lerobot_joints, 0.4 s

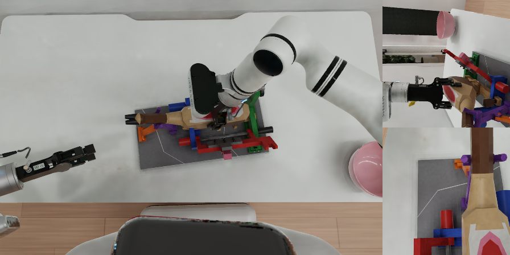R joints 64 97 -130 -68 78 74 -45, 339 -36 143, -4 27 -96, 99 12 0, 50. L joints 9 -88 86 59 -122 -93 -154, 232 241 220, 35 -88 -33, -10 31 -95, 58. Camera 145 3 861, 22 1 -98, -2 -100 -2
{"right_j1.pos": 63.9, "right_j2.pos": 96.5, "right_j3.pos": -129.6, "right_j4.pos": -67.6, "right_j5.pos": 78.0, "right_j6.pos": 74.1, "right_j7.pos": -44.8, "right_grip.pos": 85, "left_j1.pos": 8.8, "left_j2.pos": -87.7, "left_j3.pos": 86.2, "left_j4.pos": 58.5, "left_j5.pos": -121.9, "left_j6.pos": -93.0, "left_j7.pos": -153.8, "left_grip.pos": 99}

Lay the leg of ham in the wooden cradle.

{"right_j1.pos": 63.6, "right_j2.pos": 97.2, "right_j3.pos": -130.0, "right_j4.pos": -66.5, "right_j5.pos": 77.7, "right_j6.pos": 73.3, "right_j7.pos": -45.5, "right_grip.pos": 15, "left_j1.pos": 8.8, "left_j2.pos": -87.7, "left_j3.pos": 86.2, "left_j4.pos": 58.5, "left_j5.pos": -121.9, "left_j6.pos": -93.0, "left_j7.pos": -153.8, "left_grip.pos": 100}
